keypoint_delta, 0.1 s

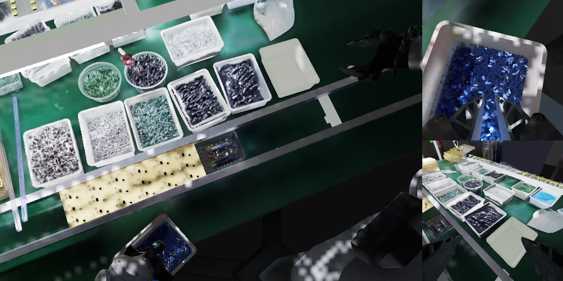R 356 744 537, -73 57 38, 46 -1 89, 78. L -143 1001 46, 16 95 27, 85 0 -53, 13. Camera 1058, 0 93 37, 100 0 0

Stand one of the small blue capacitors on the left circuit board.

L503506500494501502501501496
